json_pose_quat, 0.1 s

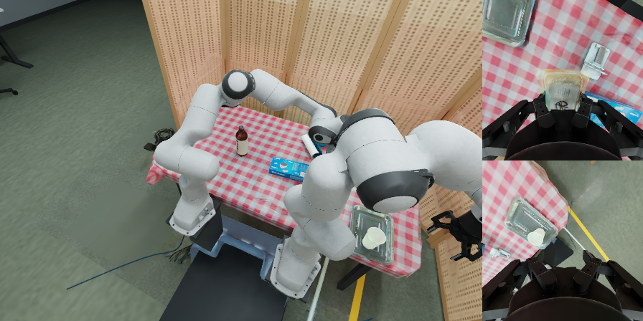R 167 -636 260, -20 18 -96, -67 -75 0, 85. L 405 -232 109, -2 -1 -100, -47 88 0, 64. Camera -414 -214 1030, 57 32 -76, 48 -88 0
{"right": {"position": [0.167, -0.636, 0.260], "rotation": [0.049, -0.926, 0.352, 0.128], "gripper": 0.085}, "left": {"position": [0.405, -0.232, 0.109], "rotation": [0.010, 0.244, -0.970, 0.004], "gripper": 0.064}}

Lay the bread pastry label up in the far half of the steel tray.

{"right": {"position": [0.166, -0.636, 0.260]}, "left": {"position": [0.398, -0.274, 0.099], "rotation": [0.002, 0.216, -0.976, 0.000]}}
